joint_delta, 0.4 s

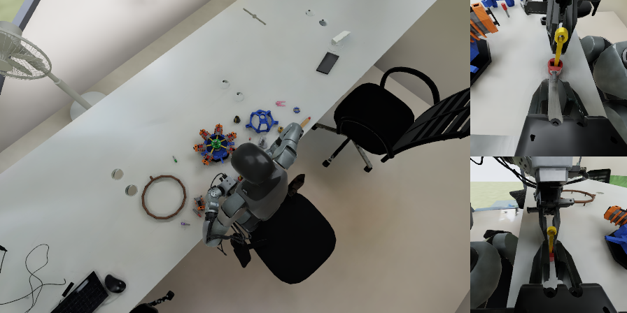R joints -43 -60 100 -10 22 -36 -4, 103 -7 53, 12 95 -28, 99 -13 0, 5. L joints 0 56 -32 -29 -6 10 -48, 110 38 25, -5 -80 -60, -100 6 0, 14. Camera -76 196 1235, 23 -20 -95, -68 -74 -1

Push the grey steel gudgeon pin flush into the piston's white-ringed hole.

R499500500500500500500495 L501501504496494499497501
